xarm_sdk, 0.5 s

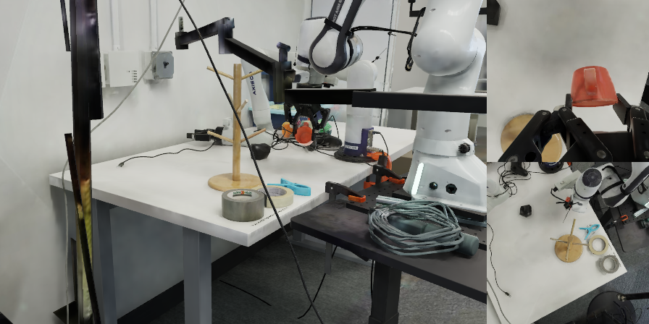R 424 -27 133, 15 -9 -98, -94 -33 -11, 57. Camera -438 1035 391, 71 -66 -25, -68 -73 1
arm.set_servo_cartesian([424.2, -26.7, 132.7, -173.7, -7.9, -71.2])
arm.set_gripper_position(549)

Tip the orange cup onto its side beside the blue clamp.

arm.set_servo_cartesian([385.6, 7.2, 80.6, -179.1, -27.1, -57.8])
arm.set_gripper_position(160)
